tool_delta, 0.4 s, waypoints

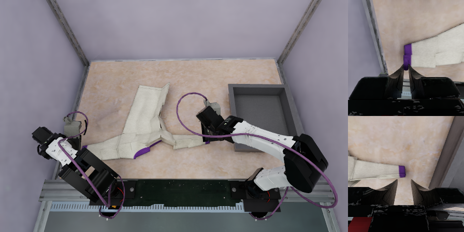R 138 878 398, -6 86 51, 99 0 12, 40. L -458 895 327, -6 89 45, 100 8 -2, 12. Camera 947, -3 87 50, 100 3 0

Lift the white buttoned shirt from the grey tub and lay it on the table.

R480497535501500498501 L500500500500500500488
